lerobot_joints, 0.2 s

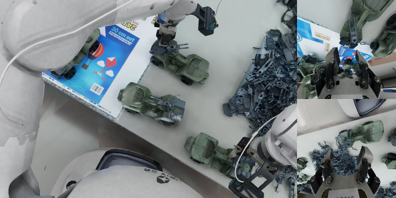R joints 73 -74 -77 -129 -77 -43 -38, 239 -221 143, -20 -3 -98, 40 91 -11, 78. L joints -26 -85 49 -67 -28 -35 -56, 499 92 125, 1 0 -100, -97 -25 -1, 47. Camera 136 71 857, 23 0 -97, 33 -94 8
{"right_j1.pos": 73.3, "right_j2.pos": -73.8, "right_j3.pos": -77.1, "right_j4.pos": -129.3, "right_j5.pos": -77.0, "right_j6.pos": -42.6, "right_j7.pos": -37.7, "right_grip.pos": 62, "left_j1.pos": -25.9, "left_j2.pos": -84.5, "left_j3.pos": 49.0, "left_j4.pos": -67.3, "left_j5.pos": -28.3, "left_j6.pos": -35.4, "left_j7.pos": -56.2, "left_grip.pos": 37}

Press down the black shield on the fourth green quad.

{"right_j1.pos": 73.3, "right_j2.pos": -73.8, "right_j3.pos": -77.1, "right_j4.pos": -129.3, "right_j5.pos": -77.0, "right_j6.pos": -42.6, "right_j7.pos": -37.7, "right_grip.pos": 62, "left_j1.pos": -25.6, "left_j2.pos": -84.4, "left_j3.pos": 49.2, "left_j4.pos": -67.7, "left_j5.pos": -27.7, "left_j6.pos": -35.0, "left_j7.pos": -55.4, "left_grip.pos": 36}
